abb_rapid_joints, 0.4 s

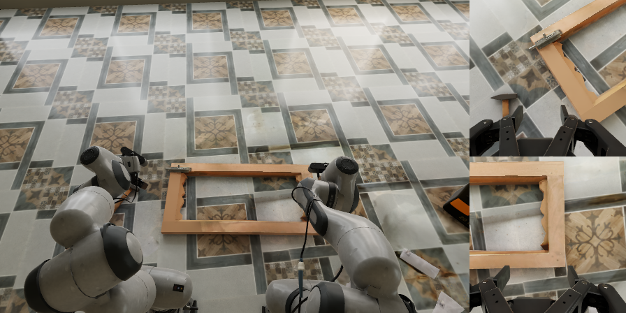R joints 1 -27 -16 -156 -8 137 -10, 394 -330 243, 13 0 -99, 4 -100 1, 89. L joints -3 -17 32 -150 -8 144 62, 421 428 223, 24 -14 -96, -46 -89 1, 62. Camera -115 -12 1288, 55 3 -83, 8 -100 2
T_ROB_R: MoveAbsJ [1.1,-26.8,-15.6,-156.0,-7.8,136.8,-10.4], vmax, fine, tool0;
T_ROB_R: g_MoveTo 88.9;
T_ROB_L: MoveAbsJ [-2.9,-16.6,32.3,-149.6,-8.2,143.8,62.4], vmax, fine, tool0;
T_ROB_L: g_MoveTo 62.0;

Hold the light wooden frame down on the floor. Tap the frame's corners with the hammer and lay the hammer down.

T_ROB_R: MoveAbsJ [3.6,3.8,-17.6,-139.3,-2.4,135.3,-16.3], vmax, fine, tool0;
T_ROB_L: MoveAbsJ [-3.2,12.6,42.8,-136.4,-53.2,142.9,109.1], vmax, fine, tool0;
T_ROB_L: g_MoveTo 62.2;
